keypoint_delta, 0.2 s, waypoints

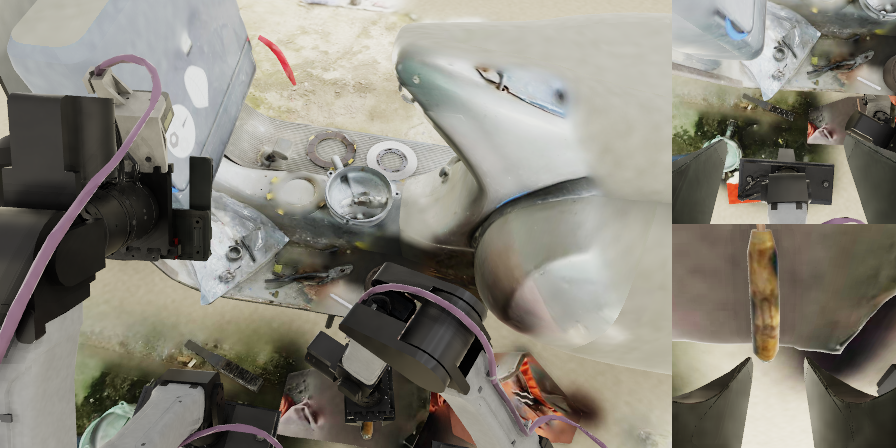R 66 967 201, 12 99 9, 99 -12 1, 38. L -189 462 299, 6 70 71, 100 0 -8, 87. Camera 811, 0 84 55, 100 0 0

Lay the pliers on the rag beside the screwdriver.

R491488493489501468495504499 L500500500
